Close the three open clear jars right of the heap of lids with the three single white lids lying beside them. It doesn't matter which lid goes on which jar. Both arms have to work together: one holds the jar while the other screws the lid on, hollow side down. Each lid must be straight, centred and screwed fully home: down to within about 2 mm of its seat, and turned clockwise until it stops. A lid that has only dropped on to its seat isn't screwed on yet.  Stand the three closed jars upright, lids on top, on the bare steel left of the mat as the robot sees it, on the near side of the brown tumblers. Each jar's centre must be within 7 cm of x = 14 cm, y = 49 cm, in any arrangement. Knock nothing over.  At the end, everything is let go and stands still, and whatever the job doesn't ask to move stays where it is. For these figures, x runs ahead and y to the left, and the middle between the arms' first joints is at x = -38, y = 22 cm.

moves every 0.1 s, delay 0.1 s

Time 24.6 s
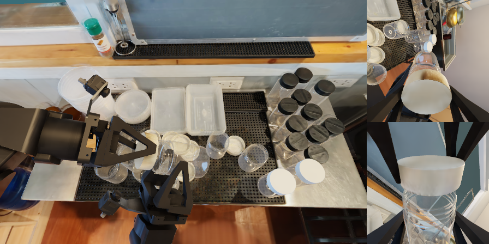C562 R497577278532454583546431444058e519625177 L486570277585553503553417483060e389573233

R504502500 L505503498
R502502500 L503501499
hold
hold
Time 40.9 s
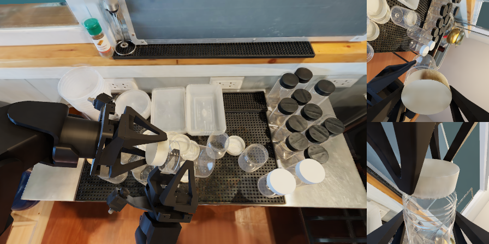C562 R499579278533455583544430444058e521625176 L489572279585553505549418530060e400577233

R499498499 L497501497515510502490
L497501496515510502490
L496501497514510502490
R502501501 L495499497514510502490
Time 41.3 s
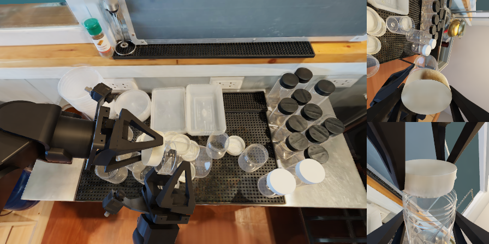C562 R497578278532454583545431444058e521625177 L488572278585553504553415503060e393574233

R503502501 L494498499514509502490
R503502501 L495498499510506501490
R503502501 L497499499507504501490
R503502501 L499500498503503500490
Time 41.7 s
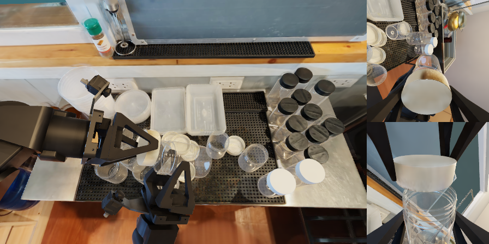C562 R497578278532454583545431444058e520625177 L486571278584553505553417485060e390572233

R502502501
hold
hold
L500500498494496500490
L501500498488493499490
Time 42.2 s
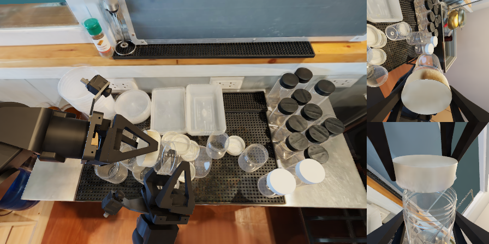C562 R497578278532454583545431444058e520625177 L485572278584554504554417486060e389572233

L505497496486492497490
L507497495486492497490
L510499492485494497490
L509499493485494497490
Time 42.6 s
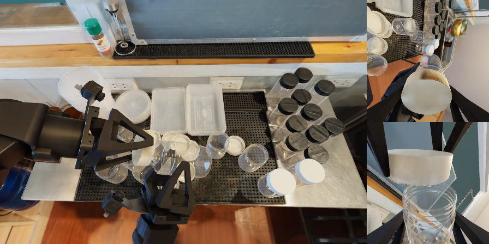C562 R497578278532454583545431444058e520625177 L484571278583555504554417512060e392573233

L508500495485492497490
L508502495484492497490
L508505494483493497490
L508506495483492497490
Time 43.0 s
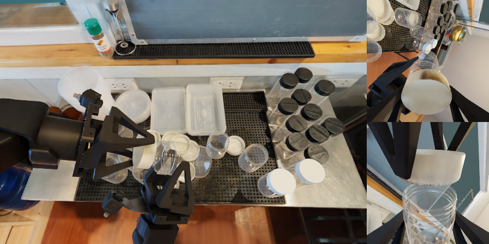C562 R497578278532454583545430444058e520625177 L485570277583555504551421535060e397575234

L507505496489496497490
L508504496495500497490
L504505498
L504505498
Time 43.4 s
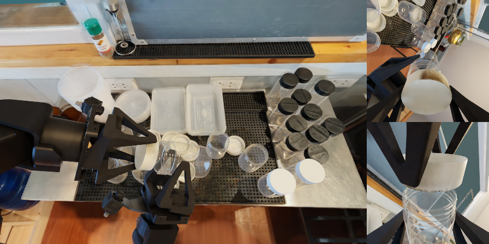C562 R497578278532454583545430444058e520625177 L486570276584554503548424543060e401577233

L504505497
L504505497
L504504497
L503502498
hold
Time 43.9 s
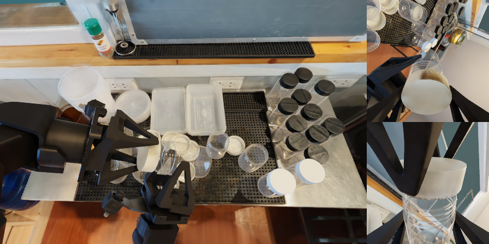C562 R497578278532454583545430444058e520625177 L486572276584554502547424544060e402578233

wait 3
L502502499
L503504499
L504505499
L505505500
L505504501
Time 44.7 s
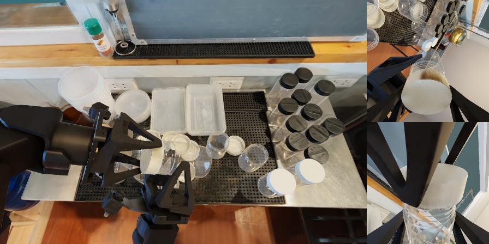C562 R497578278532454583545430444058e520625177 L488573275585553502547424545060e403579232

L506504500
L507504499
L507504499
L506504500
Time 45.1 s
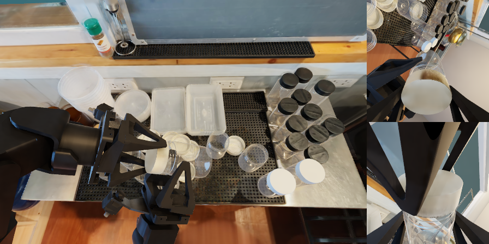C562 R498578278532454583545431444058e520625177 L490574276585553502547424545060e404580232

L506504500
L506504500
L507504500e500499501
L508505499e501499501
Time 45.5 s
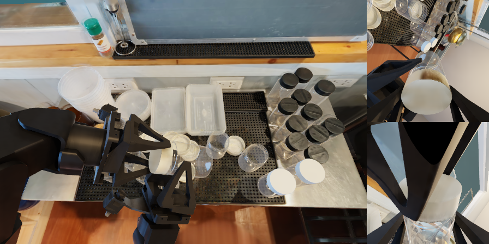C562 R499578278534454582545431443058e521625177 L492575276585552503546423545060e405580232

R497498499 L505506500
R496499499 L506507499
R496498499 L500500500500500500490
R495497498 L500500500
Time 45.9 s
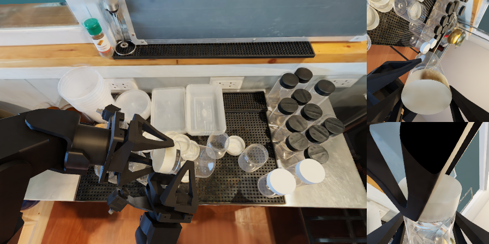C562 R500579278534455583544430444058e521625176 L492576276585552503546423545060e405580232

R495497498
R496497498
R496497498
R496497498 L500501500515508501490
R496497498 L500501500529517502490
R493499499 L497503500536520505490
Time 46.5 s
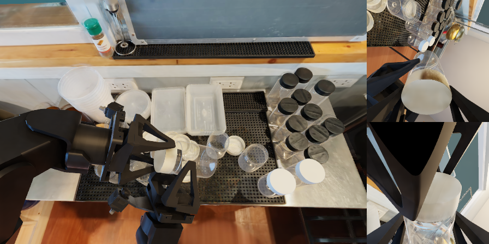C562 R500579278534455583544430444058e521625176 L493576276587549502547415525060e401578232

R493498498 L498503498535520505490
R495498498 L498503499535520505490
R495498499 L497503499534520504490
R495498499 L497503499533520504490e488493500
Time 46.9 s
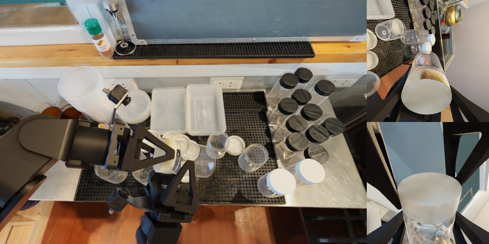C562 R500579278534455583544430444058e521625176 L493576276587550502549417473060e392574233

R496498499 L498503500533519504490e492495500
R498499499 L500503500532519503490
R497500500 L499504501533519503490
R498500500 L499504501533520504490
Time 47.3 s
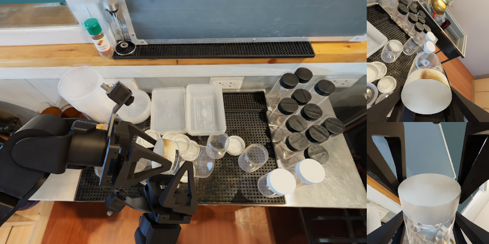C562 R498578278533454583544430444058e521625177 L492575276586550502532449420060e388571233

L498503502533519504490
L498502503533519504490
L499503502532519503490e504487505
L500503503532519503490e506488505
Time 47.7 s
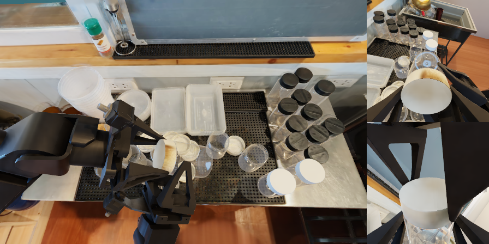C562 R498578278532454583545430444058e521625177 L492576276586551503505497400060e388566235

R502500500 L502501502532520502490
R502500500 L502500502532520503490
R502499500 L502498501531519502490
R502499500 L502497501532519502490
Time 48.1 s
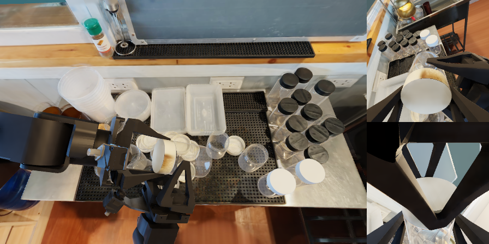C562 R498579278532455583545430444058e520625177 L492576276586551502479539410060e389562236

R501498499 L501497499532520502490
R501496498 L501496498533520502490
R500496498 L499498497534520503490
R497496498 L497498496535521504490
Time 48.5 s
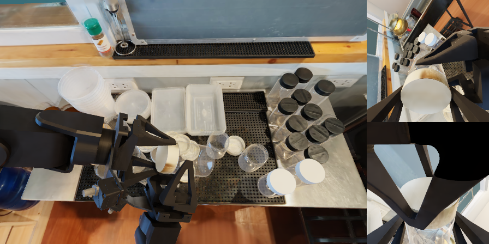C562 R499579278534455583544430444058e520625176 L494577276586550501456576452060e389557238

R496497498 L496499496535521504490
R496498499 L500500500500500500490
R496500500 L500500500500500500490
L500497503510506500490
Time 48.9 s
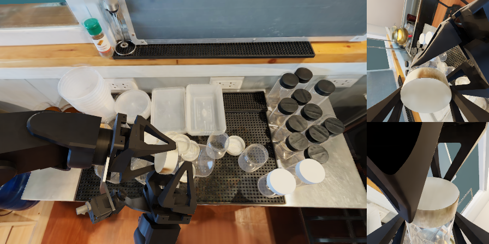C562 R498578278533454583545430444057e520625176 L493576277587550501452584476060e386551238

L501498499505502500490
R497500499 L498500499
R497500499 L498500499
R498501499 L498499499505503501490
R498501499 L498498500509504501490
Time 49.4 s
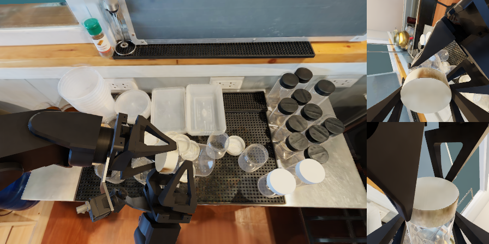C562 R499578278533455583545430444057e520625177 L493576277587549501452585479060e386552238

R498500499 L500500500500500500490
R498500500 L500500500500500500490
R498500499
L501497501
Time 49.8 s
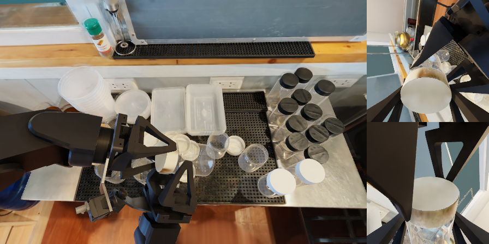C562 R499579278533454583545430444057e520625177 L493576277587549500452586482060e386551238

L501498500
hold
R498500500500499499526
R498500500500499499526 L501498500
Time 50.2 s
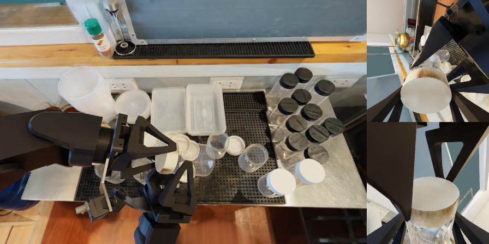C562 R498578278533454583545430444062e520625177 L494576277588548500453586482060e386551238

R500501500499500500520
R507503502
R506502501
R504502501
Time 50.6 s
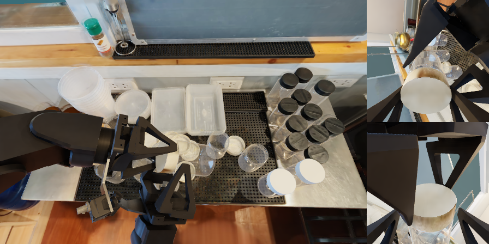C562 R496578278531454583545430444081e520625176 L494576277587549500452586483060e385551238

R503502501
R500505493 L491494500500500501490
R497510486 L483489500500500503490
R493515478499499499500 L471485501501500506490
R490520475497498499500 L460485504501498507490
R489516476497498499500 L461489505501498507490
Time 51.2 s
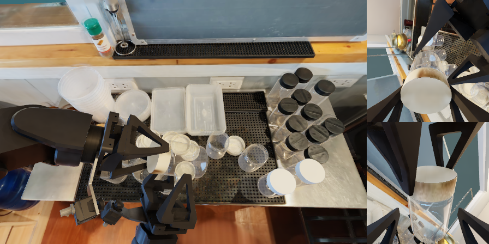C562 R497581273532455583545430445081e521626172 L488573276585553500447583484060e383547237

R492512485494496499500e513501487 L463497502500499509490
R496509494490493499500e520499493 L463503502499499513490
R499505496492493498500 L463502504500499512490
R503504496492494498500 L461501507501498512490
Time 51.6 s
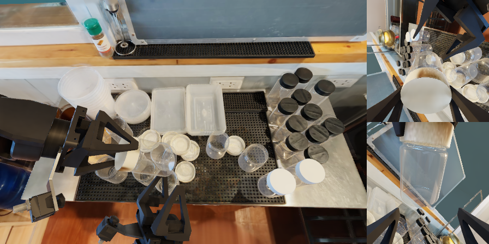C562 R494586269526464589548424455081e524627167 L475573277576565500436575482060e376538235

R501509499488492499500 L459503505500498513490
R504505498490493498500 L462504504500498512490
R504504498491494498500 L462503504500498512490e488484492
R503506499489493499500 L460504503499498514490
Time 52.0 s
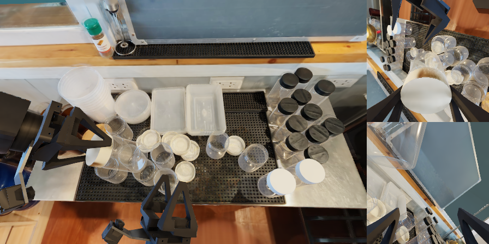C562 R494590269515481597551418475081e532626165 L459575279561579501423561482060e372529233

R504505500491493498500 L463503503499498512490
R506501500492494498500 L462502505501498512490
R507504502490494498500 L459503504500498513490
R506500502492494498500 L460505503499498512490
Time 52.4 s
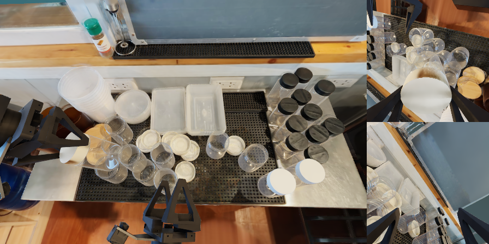C562 R493595269505496600552415494081e537624165 L448577280548588502414548481060e370523231

R507498503492494498500 L461506504500498511490
R506500503491494498500 L460508503499498512490
R507499504492495498500 L458509503499497512490
R507499504492494498500 L458508504500497512490
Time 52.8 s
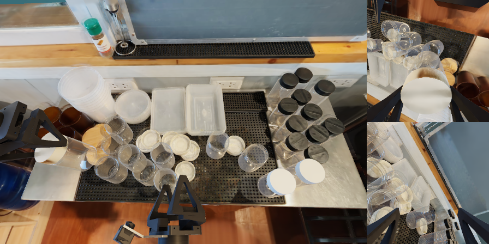C562 R494598270495512599550415513081e544621167 L434580282532595501407532480060e368517229

R507500504491494498500 L457508504499497512490
R509501505491495497500 L457509504499497511490
R508500505492494498500 L458509504500497511490
R507502505491494498500 L456510504500497511490
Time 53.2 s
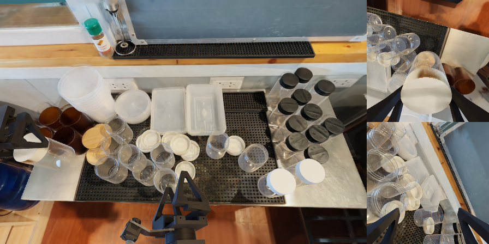C562 R494601270484529594547418533081e550618172 L418585283513599502403513479060e368513228

R509504506491495497500 L457509504499497511490
R508503507491495497460 L461515504499497508490
R510506507489495497460 L465521503500497505490
R510506507490495498460 L466524501499496503490
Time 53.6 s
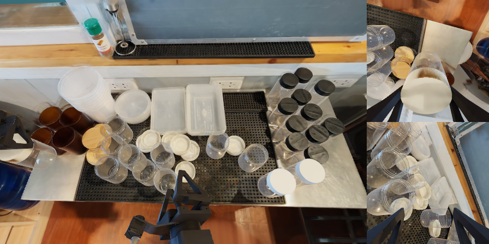C562 R494603270475543586541424550047e554613177 L406589285501600503402501479060e366513227

R511507508489495497479 L472532499499497501490
R511510507486493497495 L477541498498497500490
R511506509491496497500 L484535496497498500490
R513507510490496497500 L488532498
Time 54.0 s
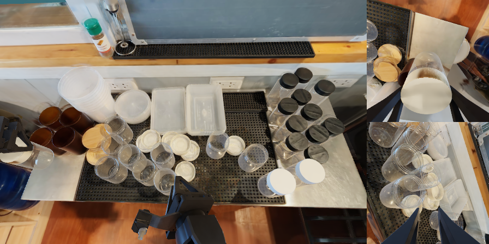C562 R496606272467557576533432565026e558608183 L399601285500600502403500478060e364519227

R508512505485492498500 L492532500
R513511510484493496500 L494533500
R514513510483493496500 L497532499
R510516508483492496500 L498521503
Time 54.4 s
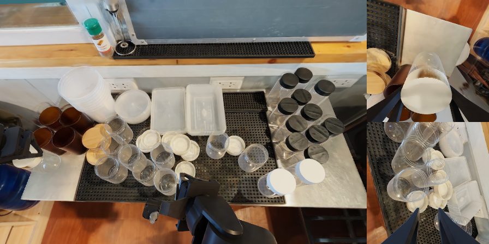C562 R497609272459571557523448582026e561601191 L396612285499600501403499476060e364525229

R511517508482492496500 L501516505
R512516508482492496500 L502513503
R513516509483492495500 L501513501
R513516508482492496500 L500510500
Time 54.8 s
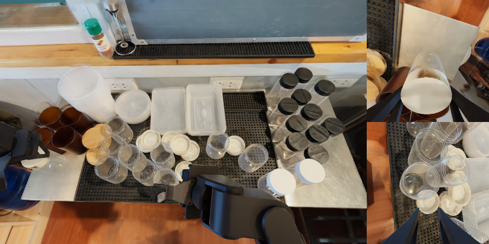C562 R497613273454582535509466593026e563593200 L397615287499600502403499476060e365528230

R512515507484494496500 L500508500
R513513507489497496500 L500507500
R509512504490497497500 L500506500
R506511503488495498500e498473520 L501506499
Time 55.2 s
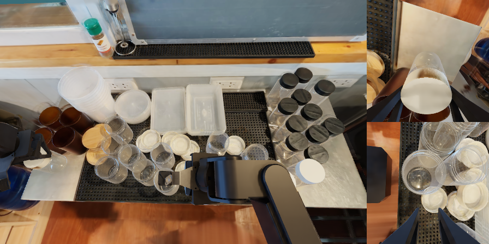C562 R500618274454588512497485599026e562582210 L397617287499600502403499476060e366529230

R506509505488495497500e495468524 L501506499
R508506506493498496500 L501505499
R507507504495499498500 L501504499
R504507501494497499500 L500504499
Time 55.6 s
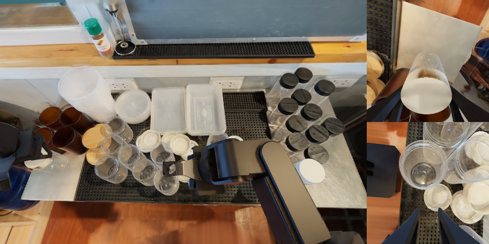C562 R502619275455590501492495600026e561574216 L397617287499600502403499476060e366530230

R500505501495498499500 L500504499
R497500504e496490508 L500503499
R497500501e499494504
R502502501
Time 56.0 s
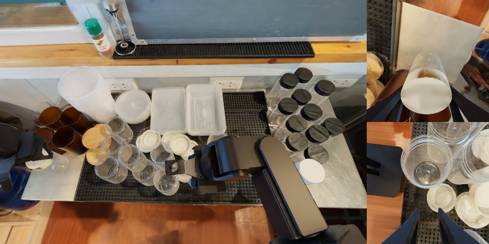C562 R501620275455589495489500599026e560572218 L397618287499600501403500476060e366530230

hold
hold
hold
hold
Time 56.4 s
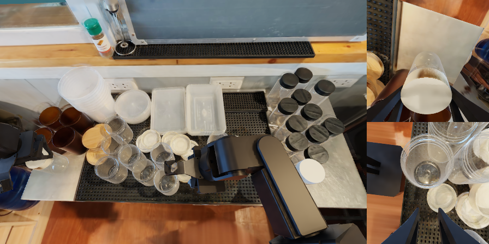C562 R502621275455589495489500599026e560572218 L397618287499600501403500476060e366531230

hold
L500503500
L500505500
L500506500
L501506500
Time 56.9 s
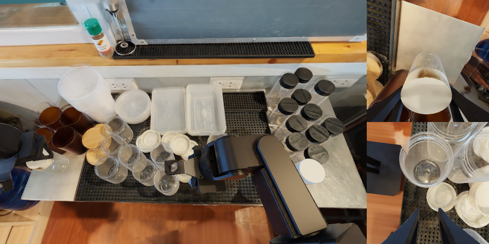C562 R502621275456590495489500599026e560572218 L397619287499600501403500475060e366531230

L501505500
L501505500
L501507499
L501510499
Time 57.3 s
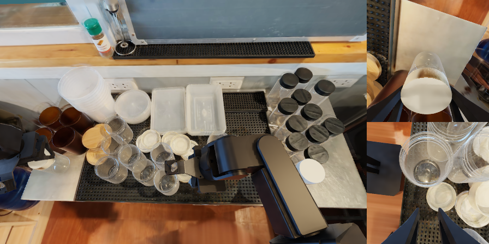C562 R502621275456590495489500599026e560572218 L397620288500600502403500475060e366532231

L500500500500500500490
L500500500
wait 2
R497508499
R494517498
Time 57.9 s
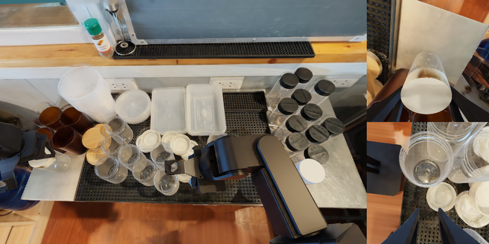C562 R503621275457590495489500599026e560572218 L397620288500600502403501475060e366532231

R487521496
R485523494498500503500
R488516495498500503500e495505501
R492510497e499498502
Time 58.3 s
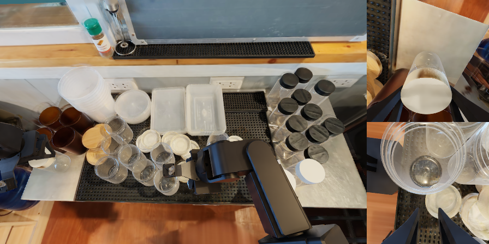C562 R499628275455589496490500600026e557577218 L397620288500600503403501475060e366532231

R499511497
R498508499
R497507498
R495507498e500497502
